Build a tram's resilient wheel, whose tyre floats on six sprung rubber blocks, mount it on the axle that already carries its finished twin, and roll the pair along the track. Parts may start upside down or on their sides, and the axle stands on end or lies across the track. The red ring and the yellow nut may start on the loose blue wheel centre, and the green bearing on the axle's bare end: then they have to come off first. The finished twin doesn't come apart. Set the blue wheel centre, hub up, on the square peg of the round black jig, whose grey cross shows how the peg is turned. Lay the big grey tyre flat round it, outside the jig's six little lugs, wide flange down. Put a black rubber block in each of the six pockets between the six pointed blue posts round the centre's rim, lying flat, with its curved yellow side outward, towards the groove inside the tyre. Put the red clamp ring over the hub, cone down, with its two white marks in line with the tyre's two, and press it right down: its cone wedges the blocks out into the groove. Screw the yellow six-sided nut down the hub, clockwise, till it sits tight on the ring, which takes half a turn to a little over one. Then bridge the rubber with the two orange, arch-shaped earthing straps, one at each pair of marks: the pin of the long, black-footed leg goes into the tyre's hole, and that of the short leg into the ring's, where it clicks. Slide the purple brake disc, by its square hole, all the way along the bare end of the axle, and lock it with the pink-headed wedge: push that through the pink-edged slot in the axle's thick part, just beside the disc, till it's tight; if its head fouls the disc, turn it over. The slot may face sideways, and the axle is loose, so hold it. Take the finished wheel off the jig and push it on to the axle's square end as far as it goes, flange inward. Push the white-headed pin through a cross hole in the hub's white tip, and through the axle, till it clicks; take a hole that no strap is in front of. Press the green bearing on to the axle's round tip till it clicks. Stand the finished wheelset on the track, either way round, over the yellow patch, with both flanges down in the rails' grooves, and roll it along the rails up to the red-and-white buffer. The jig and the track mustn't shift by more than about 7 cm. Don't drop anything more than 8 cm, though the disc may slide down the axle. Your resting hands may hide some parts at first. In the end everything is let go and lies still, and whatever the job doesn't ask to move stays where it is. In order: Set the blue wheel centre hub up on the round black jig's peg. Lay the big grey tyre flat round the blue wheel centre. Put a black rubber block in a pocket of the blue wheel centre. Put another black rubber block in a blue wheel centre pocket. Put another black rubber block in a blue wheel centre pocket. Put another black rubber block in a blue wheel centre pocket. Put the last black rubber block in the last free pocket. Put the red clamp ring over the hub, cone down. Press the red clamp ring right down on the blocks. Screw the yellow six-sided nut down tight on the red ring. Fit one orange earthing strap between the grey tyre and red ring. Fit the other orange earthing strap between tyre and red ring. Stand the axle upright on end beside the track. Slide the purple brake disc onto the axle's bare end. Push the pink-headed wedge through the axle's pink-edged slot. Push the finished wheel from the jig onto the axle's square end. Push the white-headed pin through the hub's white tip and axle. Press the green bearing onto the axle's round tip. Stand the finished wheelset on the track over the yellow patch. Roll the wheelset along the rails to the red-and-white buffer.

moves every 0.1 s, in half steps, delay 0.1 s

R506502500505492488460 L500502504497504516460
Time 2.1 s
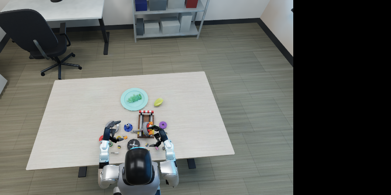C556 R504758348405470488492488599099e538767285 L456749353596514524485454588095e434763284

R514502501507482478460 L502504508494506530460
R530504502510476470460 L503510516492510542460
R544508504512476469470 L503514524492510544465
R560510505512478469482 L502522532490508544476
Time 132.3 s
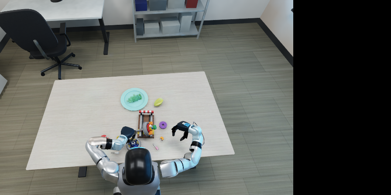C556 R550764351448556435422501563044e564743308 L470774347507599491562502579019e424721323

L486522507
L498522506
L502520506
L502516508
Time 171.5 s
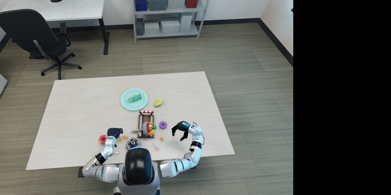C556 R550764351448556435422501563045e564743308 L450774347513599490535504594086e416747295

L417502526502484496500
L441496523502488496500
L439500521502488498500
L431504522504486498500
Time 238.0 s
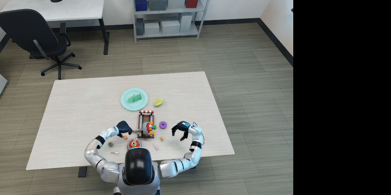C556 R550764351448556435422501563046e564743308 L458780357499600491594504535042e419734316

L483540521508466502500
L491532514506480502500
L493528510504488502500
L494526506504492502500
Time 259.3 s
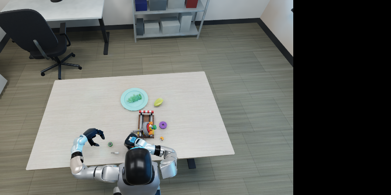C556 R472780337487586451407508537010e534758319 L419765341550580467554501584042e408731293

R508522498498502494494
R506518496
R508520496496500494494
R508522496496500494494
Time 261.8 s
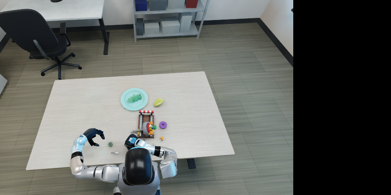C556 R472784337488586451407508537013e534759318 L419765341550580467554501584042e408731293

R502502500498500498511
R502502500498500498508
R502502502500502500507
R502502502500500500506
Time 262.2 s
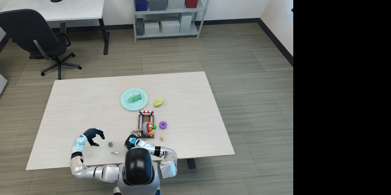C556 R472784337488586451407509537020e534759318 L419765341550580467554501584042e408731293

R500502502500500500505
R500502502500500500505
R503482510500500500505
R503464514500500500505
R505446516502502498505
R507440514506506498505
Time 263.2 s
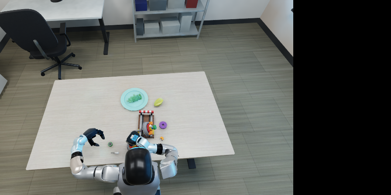C556 R479770338491591460410510543031e537755322 L419765341550580467554501584042e408731293

R579478518526516491508
R551486513518510495507
R551494517518508495506
R561502523520510495505
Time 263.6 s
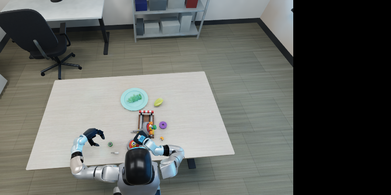C556 R491766339494596473414509551036e546752319 L419765341550580467554501584042e408731293

R579506530522512493505e568482453
R551498523518508497505e542490464
R549502527518506497505
R558510533520508495505
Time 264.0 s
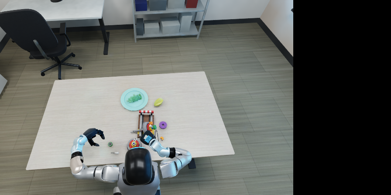C556 R501768342496598482418507556036e556750313 L419765341550580467554501584042e408731293

R563516529518510493505
R558522531518510493505
R560528535520510493500
R548520531514508493500
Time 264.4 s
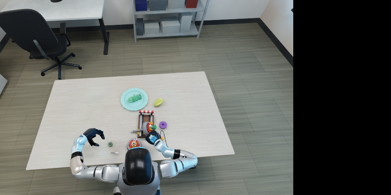C556 R511772346498600492421504561037e562746307 L419765341550580467554501584042e408731293

R542522532516508493500
R546528534518510493500
R552540537518514491500
R548540539521512489500
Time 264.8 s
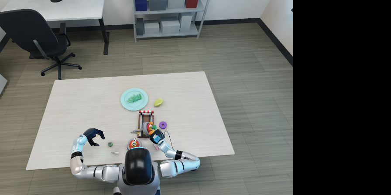C556 R518777351501600500424500564037e564745304 L419765341550580467554501584042e408731293

R536542536519512489500
R529540530517510489500e482530491
R521530523512508491500
R519524517508504492500
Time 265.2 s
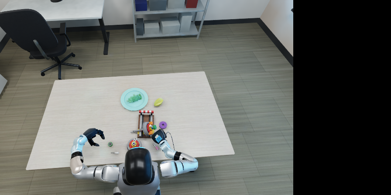C556 R522785355504600509428497569037e562748303 L419765341550580467554501584042e408731293

R517520515508502494500
R513520511504502494500
R512520509504502494500
R512518507
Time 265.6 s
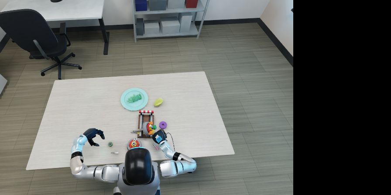C556 R523788357506599512428496570037e560751302 L419765341550580467554501584042e408731293

R512516507
R512516507
R510514505
R510508503
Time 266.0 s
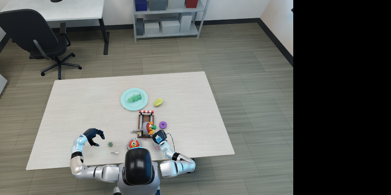C556 R524791358507599513428496570037e559752302 L419765341550580467554501584042e408731293

R508504502
R508502502
R508502502
R508500502
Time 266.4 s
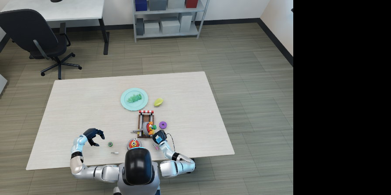C556 R524792358507599513428496570037e559753302 L419765341550580467554501584042e408731293

R508500502
R508500502
R508500502
R508500502
R506500502
R504500502
hold
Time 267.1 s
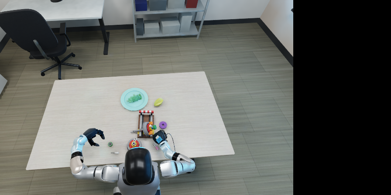C556 R524792358508599513429496570037e559753302 L419765341550580467554501584042e408731293

hold
R504510502
R504520502
R504526502
R504524500
R504522500
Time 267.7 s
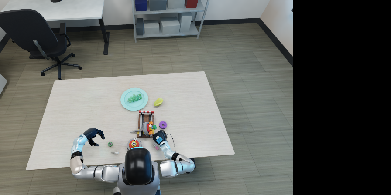C556 R525795359508599514428496570037e558754302 L419765341550580467554501584042e408731293

R502520498
R502520498
R502520498
R502518498
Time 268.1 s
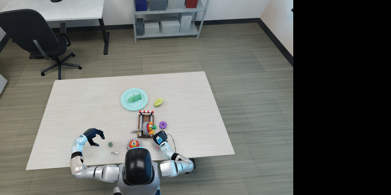C556 R526798359509599515428496570037e557755302 L419765341550580467554501584042e408731293

R500512498
R500506498
R500506496
R500506496
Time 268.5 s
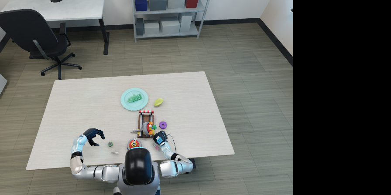C556 R526799359508598515428495569037e556755302 L419765341550580467554501584042e408731293

R500506496498502500472
R500506496498502500472
R500506496496502500481
R500506494496502500490
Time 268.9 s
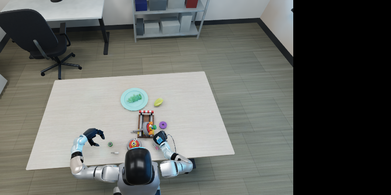C556 R526799360508598515428495570025e556755302 L419765341550580467554501584042e408731293

R500506494496502500490
R500506494496502500490
R500506494
R500506494
R500506494
R500506494
R500506494
R500506494
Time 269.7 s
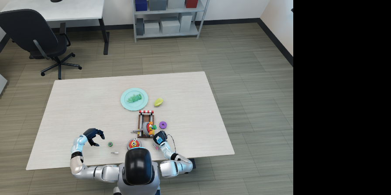C556 R526799360508599515429495570025e556755302 L419765341550580467554501584042e408731293

R500504496
R500504496
R500504496
R500504496
R500504496
R500504496
R500504496
R500504496
R500504496
R500504496
R500504498
R500484498
R500464498
R496448494500496508490
R492434502505494518490
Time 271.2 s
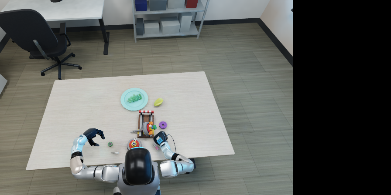C556 R526797357510599510429500570025e558753302 L419765341550580467554501584042e408731293

R488430499506490530490
R484430497506488538490
R476430493506486544490
R470426492506486546490
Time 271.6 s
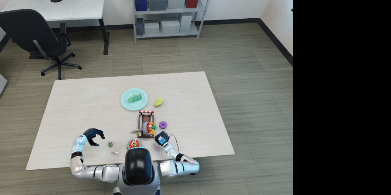C556 R526789353494600507425491566025e564747299 L419765341550580467554501584042e408731293

R465426488506486546490
R461424488506486546490
R455426488506484548490 L506500502489504489481
R451426485506484548490 L514500505477508481481
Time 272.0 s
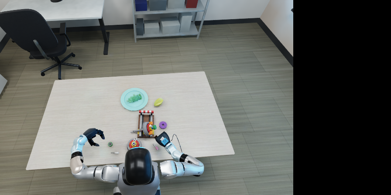C556 R521780348468595502425474560025e568741296 L420765341550579466555501584041e408732294

R449430483506486546490 L528502507469508472486
R447430483506486546490 L536506504463508472494
R445434485506486546490 L550506507461508472500
R445436485504484544490 L560506511463508472500
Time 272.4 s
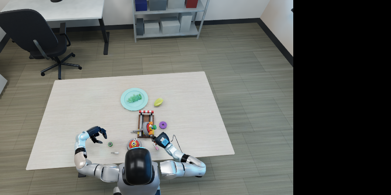C556 R513771343444583496429455554025e569738295 L425764344559564451560505580028e411736301

R445440485504484544490 L569504514463510472500
R445444485504486546490e488528497 L575504514463510472500
R462458494504492532490e490524495 L552504509475506481500
R466462496505492528490 L552502507475506483500
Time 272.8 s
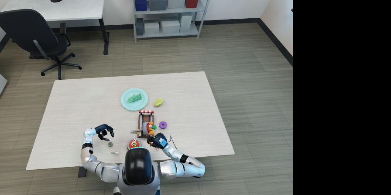C556 R504764339426566488438439550025e568741294 L436764347565543437566510575028e416739307

R464462494504490530490 L565500511473508481500
R468466496505492528490 L560500511477508483500
R468472496503492528490 L560500509477508483500
R464472496502490534490 L568500507473508479500
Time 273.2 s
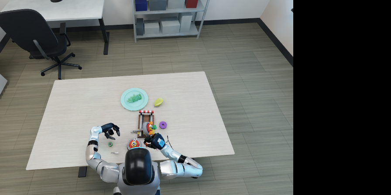C556 R498760337417553482445430546025e566745294 L445764349567527431569512571028e420741312

R470476498503492528490 L560498505477508483500
R472478499500492530490 L560498503475508483500
R468476500498490536490 L570496504473510479500
R464478502498486542490 L580494500467512472500
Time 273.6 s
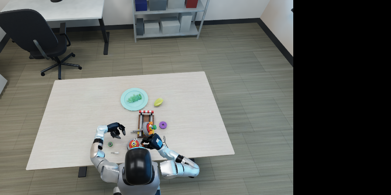C556 R493757335410537476456422544025e562750296 L456763351566509426573514567028e425744315

R468484504498486542490 L572494496467512474500
R480488505501492528490 L546496494477510483500
R484492509499492528490 L541494488479510483500
R485492511498492530490 L537492484477510481500
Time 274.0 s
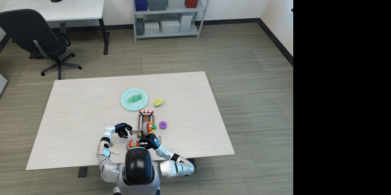C556 R487756335407517467469415543025e557755299 L466763351563486423578513561028e432746319

R487492513499492528490 L537492484479510483500
R495496512501494522490 L529492481487510489500
R497496514501496520490 L525492479494508494500
R497494514501498518490 L525494477496506496500
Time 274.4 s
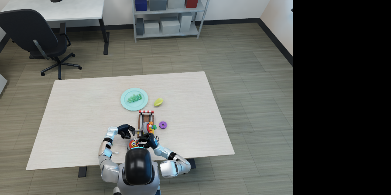C556 R485757336408504461478412543025e553758302 L470762349559473424580513558028e434748318

R499494512501498514490 L523492481498506498500
R499492512501500514490 L521492483498506498500
R499492514501500514490 L521492483498506496500
R497492514501498514490 L521494481498506496500
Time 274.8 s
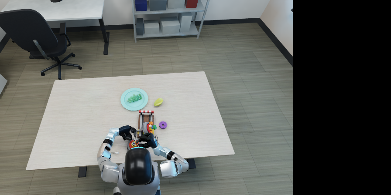C556 R485758337409496459484412544025e550759304 L472761347558471424581512557028e432749316

R499492512503500510490 L517496485498506498500
R499492510504502506490 L513496489
R502490508504502504490 L510498493
R500490508504502504490 L510500493
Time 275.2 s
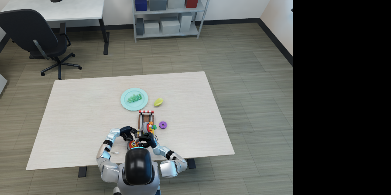C556 R485758338410492458487411545025e549760305 L473760346558470424581512557028e432750315

R500488508504502504490 L508500494
R499488510504504502490 L508500494
R499488510506504502490 L508500494
R499488510506504504490 L508500494
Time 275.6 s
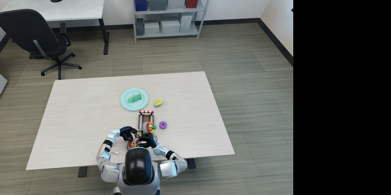C556 R485758338410492457487412545025e549760305 L473760346558470424581512557028e432750315

R499488510504502504490 L508500494
R499488510 L508498494
R500488508 L506498496
R500490508 L504496498
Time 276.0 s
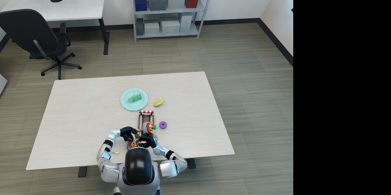C556 R485758338410492457487411545025e549760305 L474761345557469423582513556028e432750315

R500490508504504502490
R500490508504504502490
R500490508504504502490
R500488508504504502490
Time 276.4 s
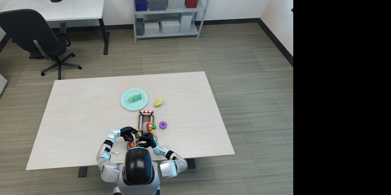C556 R485758338410492458487412545025e549760305 L474760345556469423582512556028e432750315

R500488508504502502490
R500494504
R502502500500500500490
R500502500
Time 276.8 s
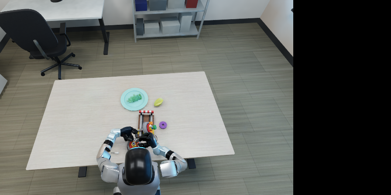C556 R485758338410492458487411545025e549760305 L474760345556469423582512555028e432750315

R500500500
hold
R500498504
R500496504
R502496504
R502496504
R500496504
R500494506
R500494506
R500494506
R500496504
R500496504
R500496504
R500496504 L499510490496498496500
R500496504 L497518482492496492500
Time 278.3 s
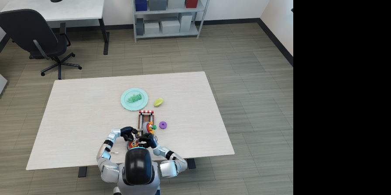C556 R485758337410491457487412545025e549760305 L474760345556469423582512555027e432750314

R500496504 L497514484492498494500
L496504494
L502498492
L509496484
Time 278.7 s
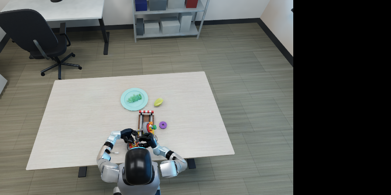C556 R485758338410491458487412545025e549760305 L474762343556465425582512556027e432752312

L511494481
L511494483
L509496484
L509496486
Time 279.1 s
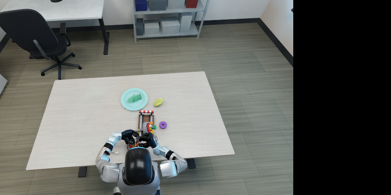C556 R485758338410492458487412545025e549760305 L476761340556465425582511555027e430753310

L507496486
L507496484
L505498488
L502500494
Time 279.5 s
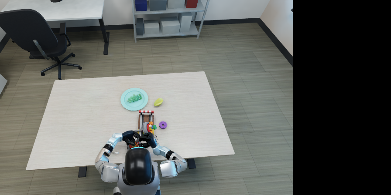C556 R485758338410492458487411545025e549760305 L478760338556465425582511555027e429753309

hold
L498504498
L498504498
L498504498500498500474
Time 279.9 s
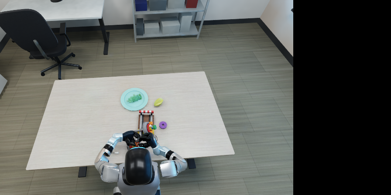C556 R485758338410492458487411545025e549760305 L478760337555465425582511555027e429753309

L498504498500498500474
L496502498500498500485
L498502500500498500494
L498502500500498500494
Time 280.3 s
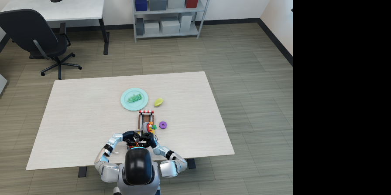C556 R485758338409492459488411545025e549760305 L478760337555465424583511555010e429753308

L498502500500498500494
hold
hold
hold
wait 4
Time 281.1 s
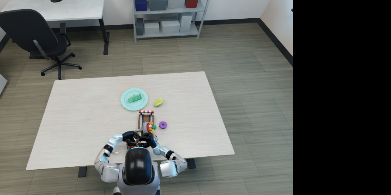C556 R485758338410492458487411545025e549760305 L478760337555465425582511555010e429753308

R500500500500500500525
R500500500500500500525
R500500500500500500518
R502502502500502498512
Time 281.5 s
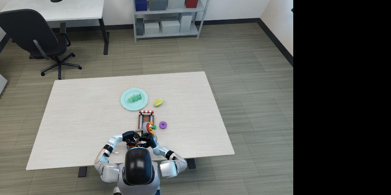C556 R485758337410491457488411545033e549760305 L478760337556465425582511556010e429753308

R502502502500502498509
R502502502500502498507
R502504504498502498506
R502504504498502498505
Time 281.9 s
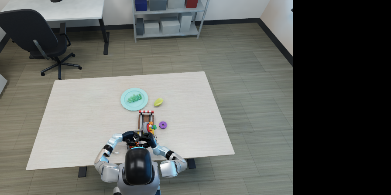C556 R485757337410491457488411544039e549760305 L478760337556465425582511556010e429753308

R502506504498502498505
R529508516500502498505
R557508529500502498505
R568508536
R562504535
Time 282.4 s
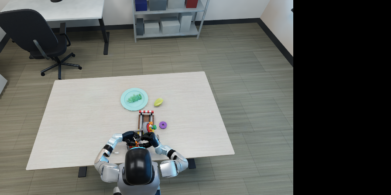C556 R490758339411493456486411543040e551758306 L478760337556465425582511556010e429753308

R558504531493502488500 L500496502514506503494
R561504529487502473500 L500492502530510506494
R569504528484502465500 L500488504542514506494
R569504522482500463500 L500490504544516506494
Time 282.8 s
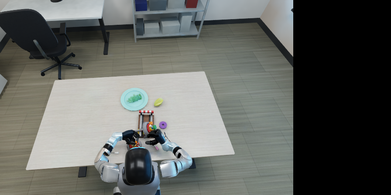C556 R500759344411500455476415547040e557752308 L478759338554474420584507554010e429752310

R577504522482500461500 L502490506544516506494
R581504520482500463500 L500496508542516508494
R559502515487502475500 L500498506530510506494
R563506517487504475500 L500500506528510505494
